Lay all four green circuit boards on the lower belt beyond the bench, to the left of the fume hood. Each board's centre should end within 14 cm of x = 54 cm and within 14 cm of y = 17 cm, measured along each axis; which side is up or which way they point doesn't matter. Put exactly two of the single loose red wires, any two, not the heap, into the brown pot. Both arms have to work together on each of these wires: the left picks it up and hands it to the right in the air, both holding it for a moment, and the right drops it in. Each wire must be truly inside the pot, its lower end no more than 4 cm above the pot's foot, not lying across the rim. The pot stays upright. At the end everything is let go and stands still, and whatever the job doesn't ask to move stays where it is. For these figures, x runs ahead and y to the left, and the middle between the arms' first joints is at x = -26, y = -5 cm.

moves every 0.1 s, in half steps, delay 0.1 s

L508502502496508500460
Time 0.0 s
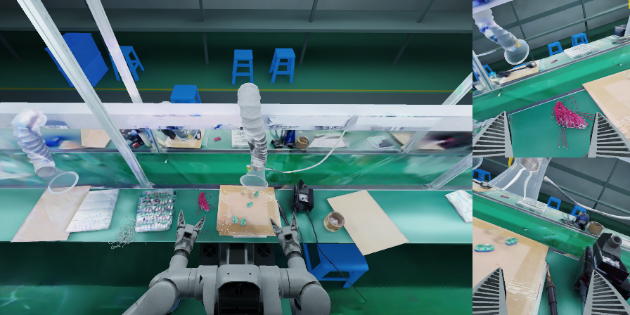C550 R564776374497538593594471515119e542734211 L439770372502536593594530487118e384709232

L516504505492516500460
L524512503484522499461
L528516505480528499485e509502486
L532512508482530499494e506518492
L523506513484526499500
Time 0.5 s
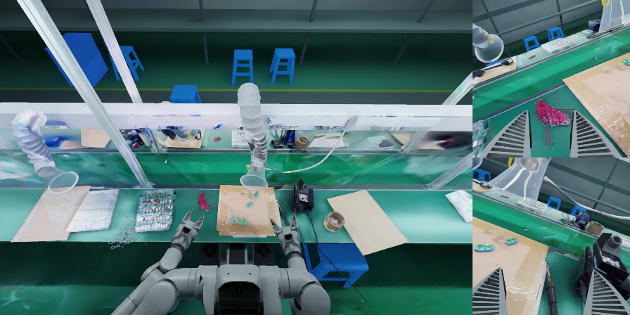C550 R564776374497538593594471515119e542734211 L445772373520546587590527465060e383706232

L525508513484528499500
L529508513484530501500
L529508511484530501500
L531508512484532501500e470496575
L529508513482532499500e472490583
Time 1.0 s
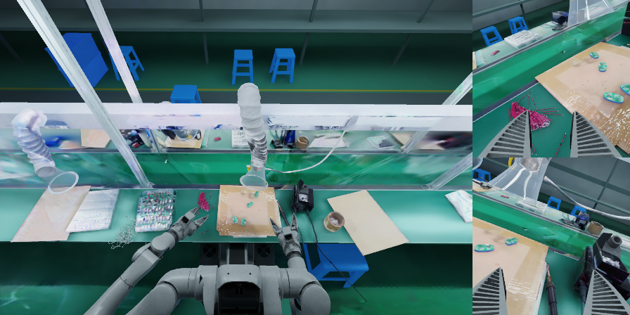C550 R564776374497538593594471515119e542734211 L452775376541558570578518440060e378706243

L527504517484530499500
L515500513492518502500
L516502509492516502500
L520506503488518499500
L518504509490518502500
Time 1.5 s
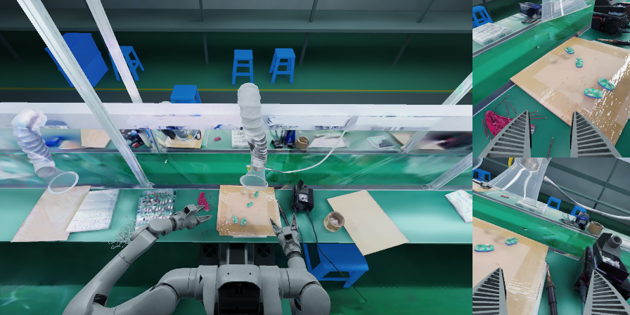C550 R564776374497538593594471515119e542734211 L458777378554565553563509423060e373702260

L512500507494512500500
L512500505496510500500
L514500501494510500500
L516500503494510500500
L514502503494512498500
